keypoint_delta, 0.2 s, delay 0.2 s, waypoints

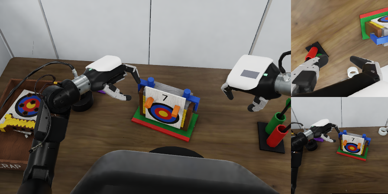R 251 564 420, 8 99 11, -78 -1 62, 42, tips -5 110 185, -5 171 180, -14 122 115, -33 124 111, -52 128 109. L -39 623 513, 73 68 -13, 49 -38 79, 43, tips 10 110 183, 8 172 178, 17 123 114, 36 124 110, 55 128 108. Camera 815, 0 79 61, 100 0 0

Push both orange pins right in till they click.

R512496489507499496494500507t500500500i500500500m500500500r500500500 L461509458510488494495504494t500500500i500500500m500500500
